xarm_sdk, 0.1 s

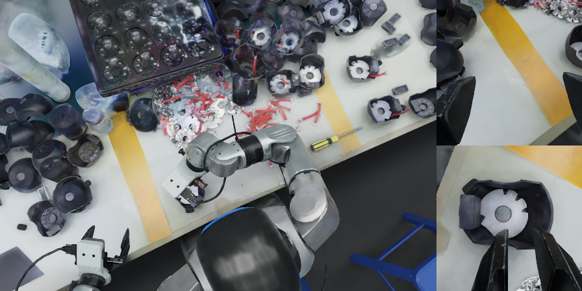R 199 47 64, -15 42 -89, 94 34 0, 19. L 170 247 142, 67 -47 -58, -57 -82 0, 72. Camera 102 8 958, 15 -8 -99, -47 -88 0
right.set_servo_cartesian([198.8, 47.3, 64.5, 180.0, -26.5, 109.9])
right.set_gripper_position(195)
left.set_servo_cartesian([169.9, 246.5, 142.2, 179.6, -54.7, -34.3])
left.set_gripper_position(740)

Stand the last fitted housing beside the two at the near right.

right.set_servo_cartesian([218.2, 57.7, 67.2, 180.6, -36.3, 111.5])
right.set_gripper_position(184)
left.set_servo_cartesian([169.9, 246.5, 142.2, 179.5, -54.8, -34.2])
left.set_gripper_position(748)
